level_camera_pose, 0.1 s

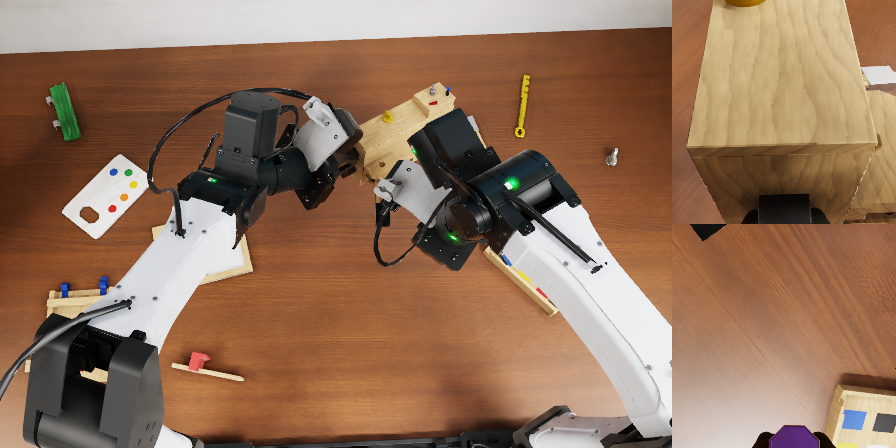R 139 687 264, -4 97 25, 57 -18 80, 12. L 16 701 377, 73 52 44, 52 -1 -86, 14. Camera 896, 0 93 37, 100 0 0
R535672316496597525557482580012 L504675344573552544552499414014

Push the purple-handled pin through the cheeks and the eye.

R532665323481592535569487572000 L504675344573552544552499414000
